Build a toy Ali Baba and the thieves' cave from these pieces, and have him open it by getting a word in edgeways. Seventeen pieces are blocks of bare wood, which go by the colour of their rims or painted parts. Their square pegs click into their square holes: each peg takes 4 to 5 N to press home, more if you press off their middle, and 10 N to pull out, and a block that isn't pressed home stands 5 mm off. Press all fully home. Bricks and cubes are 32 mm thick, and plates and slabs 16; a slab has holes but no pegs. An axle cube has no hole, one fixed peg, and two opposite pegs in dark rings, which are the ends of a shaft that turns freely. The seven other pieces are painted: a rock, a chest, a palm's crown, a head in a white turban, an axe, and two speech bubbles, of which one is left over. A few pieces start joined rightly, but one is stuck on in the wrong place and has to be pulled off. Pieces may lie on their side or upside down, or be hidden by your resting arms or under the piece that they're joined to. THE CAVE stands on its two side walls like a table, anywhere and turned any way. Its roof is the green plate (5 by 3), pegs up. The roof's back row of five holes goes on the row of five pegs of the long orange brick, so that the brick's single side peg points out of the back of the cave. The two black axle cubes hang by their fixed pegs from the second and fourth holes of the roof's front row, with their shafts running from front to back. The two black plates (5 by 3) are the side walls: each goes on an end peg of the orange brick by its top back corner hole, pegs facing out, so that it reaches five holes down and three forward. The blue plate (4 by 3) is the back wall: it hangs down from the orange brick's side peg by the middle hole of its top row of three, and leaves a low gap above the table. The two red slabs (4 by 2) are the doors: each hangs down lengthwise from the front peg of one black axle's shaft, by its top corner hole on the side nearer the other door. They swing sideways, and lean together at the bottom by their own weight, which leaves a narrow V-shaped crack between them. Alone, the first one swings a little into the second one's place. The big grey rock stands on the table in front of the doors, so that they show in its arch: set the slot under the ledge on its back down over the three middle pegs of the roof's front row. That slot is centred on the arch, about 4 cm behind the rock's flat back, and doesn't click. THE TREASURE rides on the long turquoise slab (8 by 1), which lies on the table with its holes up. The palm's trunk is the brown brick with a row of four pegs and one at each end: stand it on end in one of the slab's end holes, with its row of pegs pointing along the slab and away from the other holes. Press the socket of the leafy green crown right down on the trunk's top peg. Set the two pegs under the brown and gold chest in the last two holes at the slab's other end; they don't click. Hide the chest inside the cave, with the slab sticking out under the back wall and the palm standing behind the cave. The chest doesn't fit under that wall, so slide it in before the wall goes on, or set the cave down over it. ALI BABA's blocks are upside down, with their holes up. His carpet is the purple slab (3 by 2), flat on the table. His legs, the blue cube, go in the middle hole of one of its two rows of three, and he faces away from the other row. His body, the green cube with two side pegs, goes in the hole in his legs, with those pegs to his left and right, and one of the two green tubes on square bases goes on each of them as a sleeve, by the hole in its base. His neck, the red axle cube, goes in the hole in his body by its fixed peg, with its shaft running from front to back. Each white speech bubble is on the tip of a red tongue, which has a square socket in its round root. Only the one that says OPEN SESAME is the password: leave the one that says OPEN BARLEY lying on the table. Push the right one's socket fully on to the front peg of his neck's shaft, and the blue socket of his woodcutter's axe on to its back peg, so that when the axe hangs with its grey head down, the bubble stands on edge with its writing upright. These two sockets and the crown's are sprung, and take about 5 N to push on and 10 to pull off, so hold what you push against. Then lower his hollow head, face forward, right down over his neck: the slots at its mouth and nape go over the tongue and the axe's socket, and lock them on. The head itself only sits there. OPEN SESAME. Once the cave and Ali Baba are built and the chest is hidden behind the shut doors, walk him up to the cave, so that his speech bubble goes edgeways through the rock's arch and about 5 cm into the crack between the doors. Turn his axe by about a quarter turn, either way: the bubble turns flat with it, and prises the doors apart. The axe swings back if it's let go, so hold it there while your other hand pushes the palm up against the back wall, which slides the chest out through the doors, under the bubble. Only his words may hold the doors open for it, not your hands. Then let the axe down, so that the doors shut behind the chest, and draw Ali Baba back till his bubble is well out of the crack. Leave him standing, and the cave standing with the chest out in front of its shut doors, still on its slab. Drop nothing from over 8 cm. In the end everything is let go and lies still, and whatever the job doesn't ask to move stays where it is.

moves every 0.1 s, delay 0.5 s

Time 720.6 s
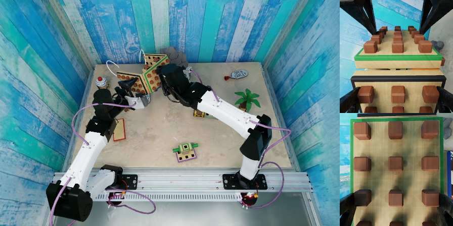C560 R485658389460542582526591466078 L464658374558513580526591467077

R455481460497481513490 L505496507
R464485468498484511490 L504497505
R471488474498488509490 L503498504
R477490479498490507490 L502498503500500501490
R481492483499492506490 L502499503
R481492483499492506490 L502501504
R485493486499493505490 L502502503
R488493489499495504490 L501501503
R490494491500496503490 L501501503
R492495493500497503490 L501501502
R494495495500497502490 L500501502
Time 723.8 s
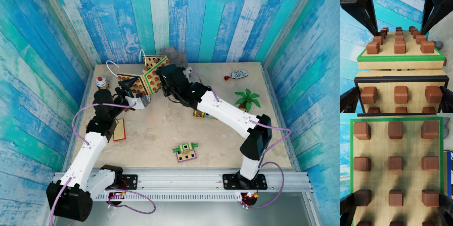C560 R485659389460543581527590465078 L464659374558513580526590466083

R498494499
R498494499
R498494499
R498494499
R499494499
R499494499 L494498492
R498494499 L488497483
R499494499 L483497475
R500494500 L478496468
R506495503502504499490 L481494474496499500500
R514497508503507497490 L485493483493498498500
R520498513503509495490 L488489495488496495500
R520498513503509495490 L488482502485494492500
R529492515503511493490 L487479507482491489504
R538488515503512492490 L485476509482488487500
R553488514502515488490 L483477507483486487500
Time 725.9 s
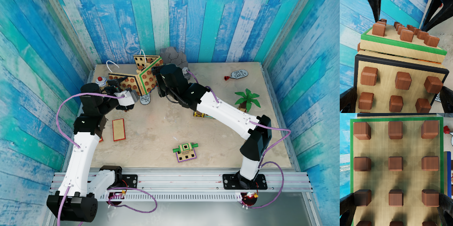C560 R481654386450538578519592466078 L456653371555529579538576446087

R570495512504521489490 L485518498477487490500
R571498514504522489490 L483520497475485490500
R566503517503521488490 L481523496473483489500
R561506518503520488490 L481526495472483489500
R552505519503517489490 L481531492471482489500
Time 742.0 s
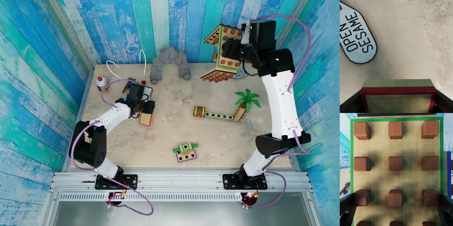C560 R557631397482555582597526504077 L467714385527580554593492464063

R475519483497482496490 L540440509528513485490
R476521483497482495490 L541439505528513485490
R476523483496482495490 L542438502529514484490
R474532481494481494490 L548436495531516482490
R478525482495484496490 L540438498528514484490
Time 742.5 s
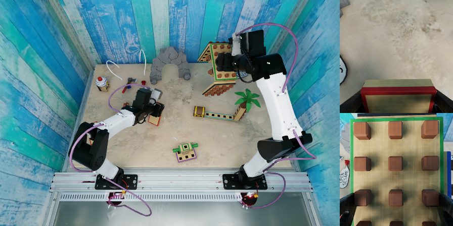C560 R552645393478566572598513518077 L480712384541568560586492450063

R479529482493484495490 L542435495529514482490
R484518484496486497490 L533435501526511483490
R483519484495486497490 L532437498525511484490
R482527483493486496490 L536437491527513483490
R481534481491485495490 L543436483529516481490
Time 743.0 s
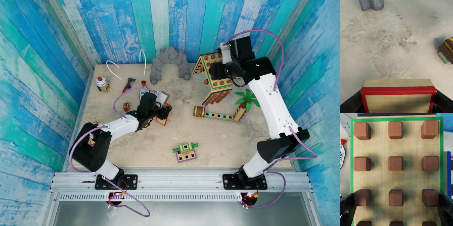C560 R547656391476573564596506529077 L491710381552557563580494440063

R482536481490486495490 L542437481528516481490
R484537481490487494490 L542434479529517479490
R486536483490487494490 L541434478530516478490
R488532484490488495490 L535440481527514480490
R489532485490489495490 L534445480525514481490
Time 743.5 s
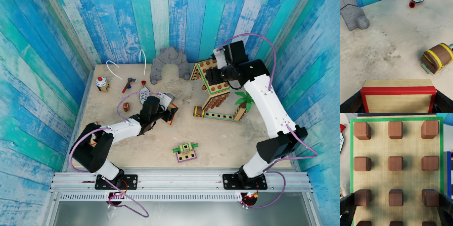C560 R544662390476576560593501536077 L499706378562546564573496432063

R490532484490490495490 L530447482524513482490
R490532483490490496490 L528448481522512482490
R491529484490491496490 L526451482521511483490
R492525485491492497490 L523452484520510483490
R493522486492493498490 L521455486519509484490
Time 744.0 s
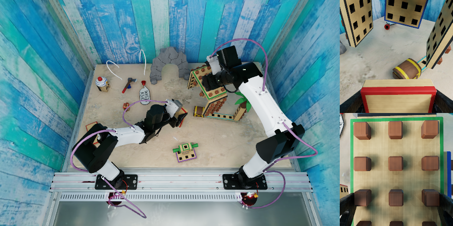C560 R541669388476581554590498543077 L512700369576527560562501421063

R493520485492493498490 L519456487518508485490
R493520485492493498490 L515456489516508486490
R493520485492493498490 L514456492515507487490
R493520485492493498490 L514457495514506487490
R493520485492493498490 L516457497514505488490
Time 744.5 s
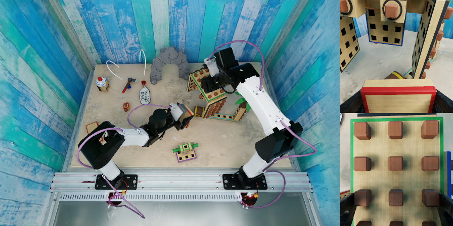C560 R540672387476582552589497545077 L518698365581518556556503417063

R494520485492493498490 L517456498514505488490
R494520485492493498490 L516451499515505487490
R494518486492494498490 L514448500515505486490
R495516487493494499490 L512448499515504486490
R495515487493494499490 L512449499515504486490
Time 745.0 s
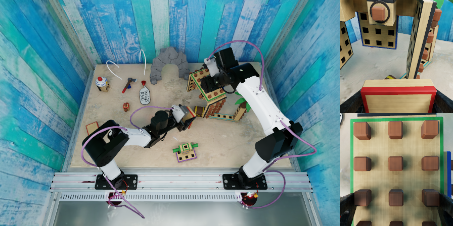C560 R540671387476582552589497545077 L521699364583516554554504416063

R495515487493495499490 L512449499515504486490
R495515487493495499490 L512449499515504486490
R495515487493495499490 L512448498515504486490
R495515487493495499490 L512447499515504486490
R495515487493495499490 L510451498514504487490
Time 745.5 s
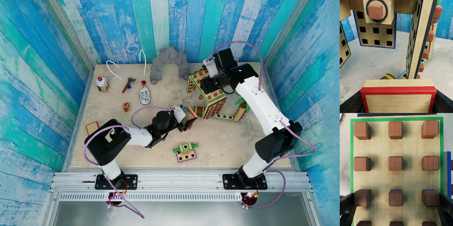C560 R539673387476583551588497547077 L522700364583516553553504416063

R496515487493495499490 L508456498513504488490
R496514488493495500490 L507458497512504488490
R498510490494497500490 L507458497512504488490
R498508491495497500490 L507458497512504488490
R498508491495498500490 L507459498512504489490
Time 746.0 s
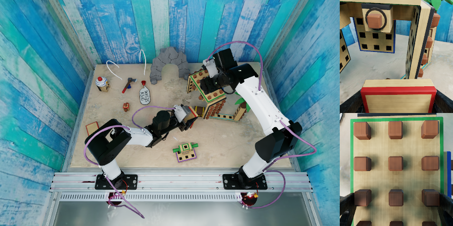C560 R539673387476583551588496547077 L523698364584514553553505415063

R498508491495498500490 L507459498512504489490
R498508491495498500490 L507459498512504489490
R498508491495498500490 L507459498512504489490
R499508491495498500490 L507459498511503489490
R499507492495498500490 L507459498511503489490
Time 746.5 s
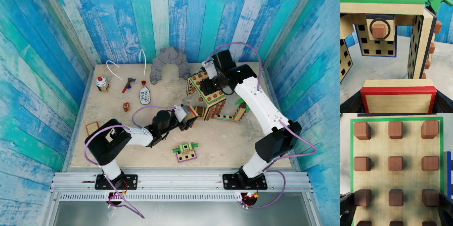C560 R539675386477584549587496549078 L523697364584513553553506415063

R499506493496498500490 L507459498511503488490
R499504495497498501490 L507459498511503489490
R499503495497498501490 L507459498511503489490
R499503495 L507459498511503489490
R500503496 L507459498511503488490
R500503496 L507459498511503489490
R500503496 L506462498511503489490
R500503496 L505465497510503490490
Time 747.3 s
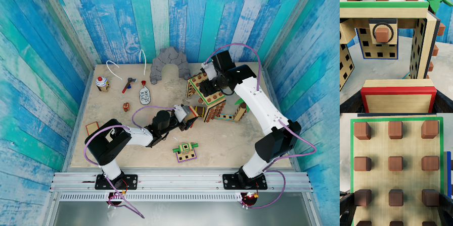C560 R538676385476585547587497549078 L523697364584513553552506415063

R501503496 L505466497510503490490
R501503496 L505467497510503491490
R501503497 L505467497509503491490
R501502497 L504468497509503491490
R501502498 L504468497509503491490
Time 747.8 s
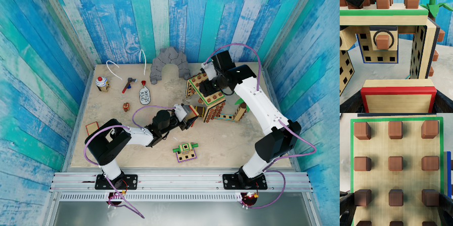C560 R538676385476585547587498550078 L524696364584511553552506415063

R501502498 L504468497509503491490
R501502498 L504468498509503491490
R501502498 L504468498509503491490
R501502498 L504469498509502491490
R501502498 L503471499508502492490
R501502498 L503473499508501492490
R501502498 L503474499508501492490
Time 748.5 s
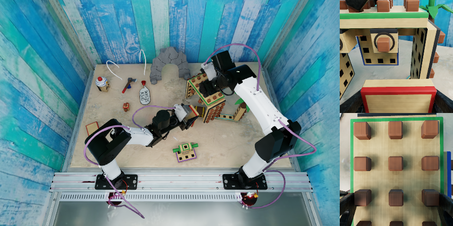C560 R538676384475585546586498550078 L524695364585510552552506415063

R501502498 L502474499507501493490
R501502498 L502475499507501493490
R501501498 L502476499507501493490
L502476499507501493490
L502476499507501493490
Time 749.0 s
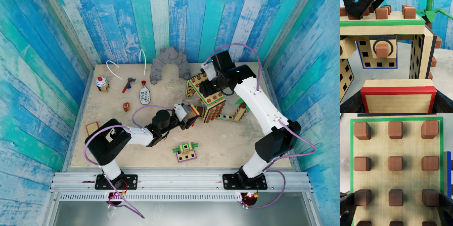C560 R538676384475585546586498550078 L525694364585508552551507414063

L502476499507501493490
L502476499507501493490
L502478499506501494490
L502482499505501495490
L501487498503501497490
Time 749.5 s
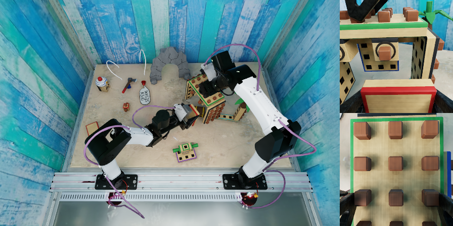C560 R538676383475586544586499551078 L525693364585507552551507414063

L501491498502501498490
L501492498
L500492498
L500493498
L500493499
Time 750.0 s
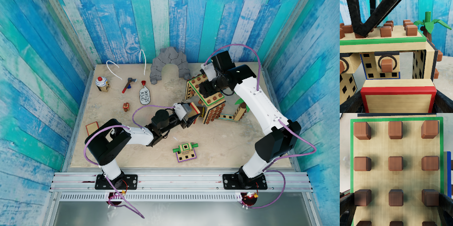C560 R538676383475586544586499551078 L525690364586502552551508415063

L500493499
L500493499
L500493499
L500493499
L500493499
L500493499
L500494499
L500494499
L500494499
L500494499
L499494499
L499494499
L499495499
L499495499
L499495499
L499495499
L499495499
L499495499
L499496500
L500498500
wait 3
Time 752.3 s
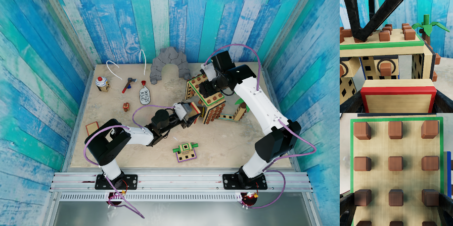C560 R538677383475586544586499551078 L525688364586500551551509414063

L501499500499500499490
L503498501497500499490
L505498501495501499490
L506499502494501500490
L506503503493501501490
L507508503492500502490
L506512503492500502490
L506514503492500503490
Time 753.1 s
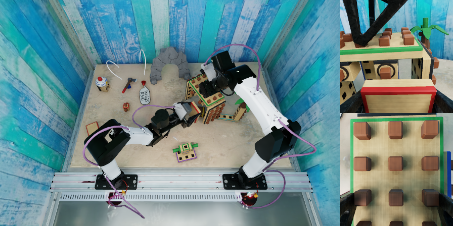C560 R538677383475586544586499551078 L526686364586499551551509414063

L503517504492499503490
L502519504492499504490
L501521503492499504490
L501521503492499504490
L501520503492499504490
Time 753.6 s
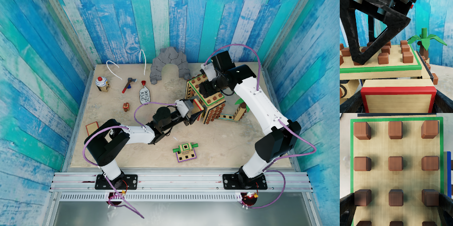C560 R538677383475586544586499551078 L529682364587496550550508414063

L501520503492499504490
L501520503493499504490
L501519503493499503490
L501519503493499503490
L501519503493499503490
L501519503493499503490
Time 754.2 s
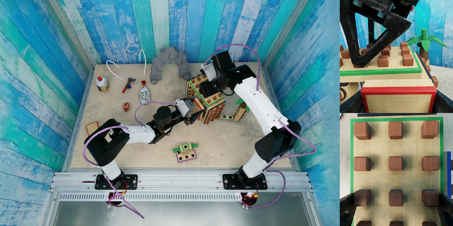C560 R538677383475586544586499551078 L529682365587496550550508414063

L501519503493499503490
L501519503493499504490
L501518503494499504490
L501514503496499503490
L500510503498499502490
L500509502
L500508502
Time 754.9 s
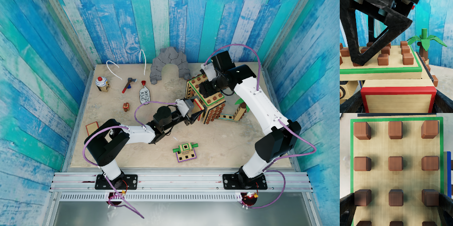C560 R538677383475586544586499551078 L529682365587497550550506413063

L500507502
L500507502
L500507502
L500507502
L500507502
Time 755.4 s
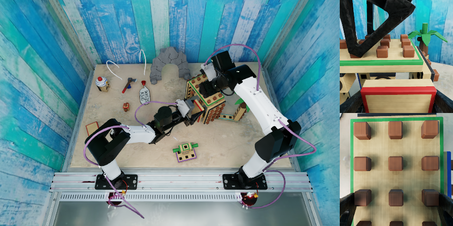C560 R538677383475586544586499551078 L529685365587500550550504413063

L500507502
L500505502
L500503501
hold
hold
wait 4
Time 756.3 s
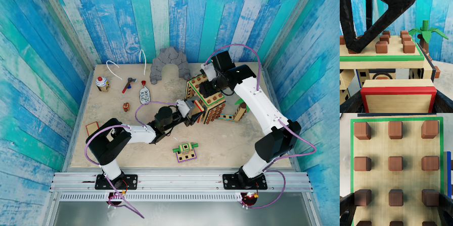C560 R538677383475586544586499551078 L529686365587502550549504413063

hold
hold
hold
L500501502
L500501504
L500501503
L500498503
L499497502
L499497503
L499497502
L499497502
L499496502
L499497502
L499497502
L499496502
L499496502
L499497502
L499496502
L499496502
L499497502
L499496502
L499496502
L499497502
L499497502
L499497502
L499496502
L499496502
L499497502
L499497502
L499497502
L499497502
L499497502
L499497502
L499497502
L500498501
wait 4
L499498501
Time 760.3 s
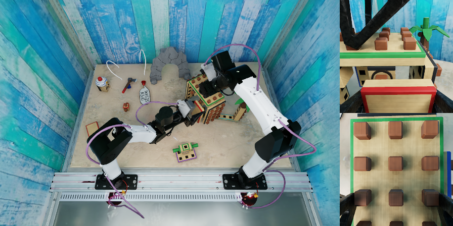C560 R538676383475586544586499551078 L530687365587502550549504413063

L498497501501499499490
L499497501
L499497500
L499497501
L499497501
L499497501
L499497501
L499497501
L499497501
L499497500
L499497500
L499498500
L499498500
L499498500
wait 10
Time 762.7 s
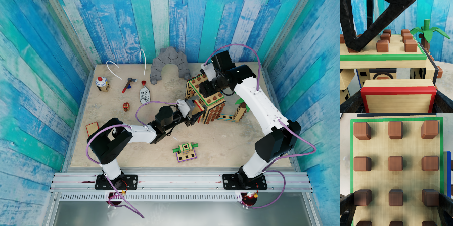C560 R538676383475586544586499551078 L530686365587501550550504413063

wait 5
L500502500499500500490
L499502500
L499502500498500500490
L499502500
L499502500
L499502500
L499502500
L499502500
L499502500
L499502500
L499502500
hold
L500502500
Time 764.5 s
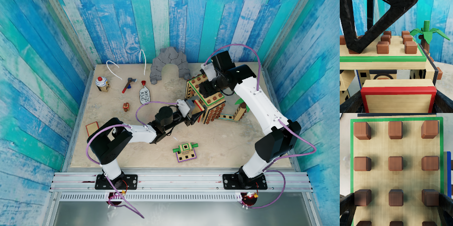C560 R538676383475586544586499551078 L530686366587501550550503413063

hold
L500502499
L500502499
L500502499
L500502499
L500502499
hold
L500502499
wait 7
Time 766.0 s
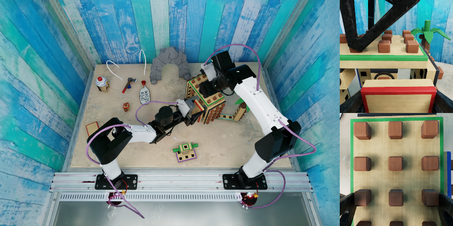C560 R538676383475586544586499551078 L529686366586501550550502414063

L501497500
L501496501500500499490
L501496501
L501495501
L501495501
L501495501
L501495501
L501495501
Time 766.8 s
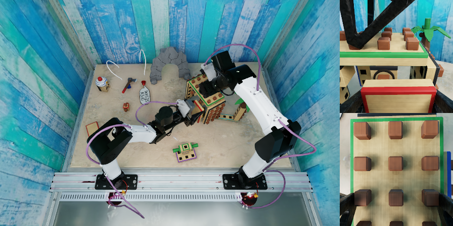C560 R538676383475586544586499551078 L529687366586502550550502414063

L501495501
L501495501
L501495501
L501495501
L501496501
L501495501
L501496501
L501496501
L501496501
L501496501
L501496501
L501496501
L501496501
L501497500
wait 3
R499500499
R497500498
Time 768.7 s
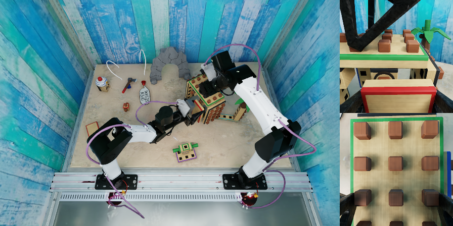C560 R538676383475586544586499551078 L530686366586502550550502414063

R497500498500499500490
R496500498
R495500497
R494500497500498500490
R494500497
R495500497
R495500497
R495500497
R495500497
R495500497
R496500498
R498500498
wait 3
R497500497499499501490 L501500500
R493500495498498502490 L503500500
R491501493498497503490 L504499501
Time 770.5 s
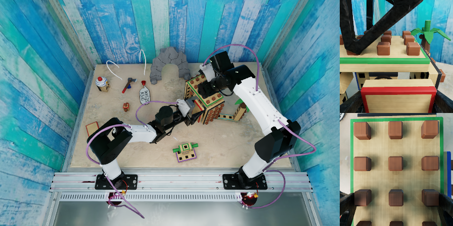C560 R536676383474586544585499552078 L530686366586501550550502414063

R489501491497497504490 L504499502
R486501489496496506490 L505499503
R483501487495495507490 L506499503500498499490
R480501485494494508490 L507498503
R478501482493493509490 L508498503
R478501482493494509490 L508498502
R476501481492493510490 L508498502
R474501479492493510490 L509497502501501499490
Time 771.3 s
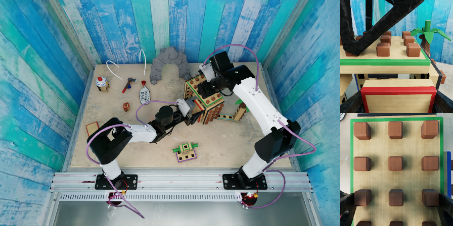C560 R536676383474586544585499553078 L530686366586502550550502414063

R475502479491492510490 L509498502
R472502477491492511490 L510497502
R470501475490491512490 L511497502
R469502474490491512490 L511497502
R469501474490491512490 L511497502
